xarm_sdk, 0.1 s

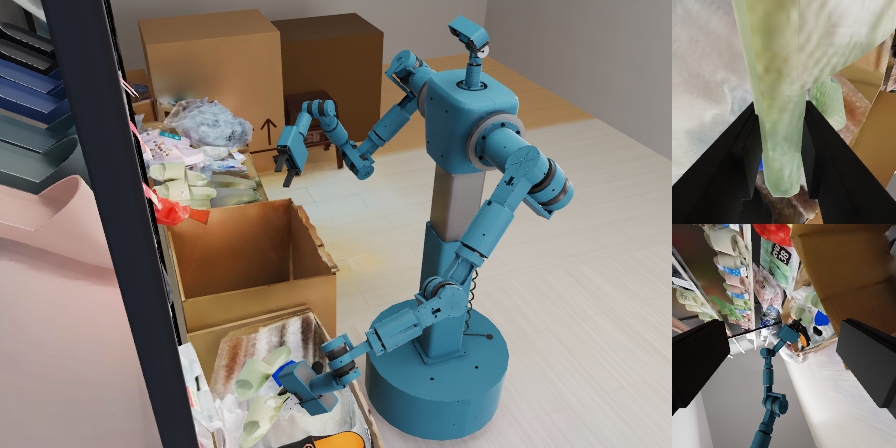R 545 -167 1043, 50 77 -39, -34 -24 -91, 71. L 694 424 716, 40 -56 -72, 52 -51 69, 20. Base. Camera 884 1466 1992, -25 -79 -56, -95 30 0
right.set_servo_cartesian([544.9, -167.2, 1043.2, -113.3, 8.5, -36.7])
right.set_gripper_position(841)
left.set_servo_cartesian([694.1, 424.3, 716.5, 136.6, 4.8, 40.8])
left.set_gripper_position(238)
base.move(0.0, 0.0, 0.0)

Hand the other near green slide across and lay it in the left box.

right.set_servo_cartesian([543.3, -167.1, 1041.3, -113.6, 8.8, -36.8])
right.set_gripper_position(849)
left.set_servo_cartesian([694.8, 424.4, 704.8, 136.5, 4.9, 41.0])
left.set_gripper_position(0)
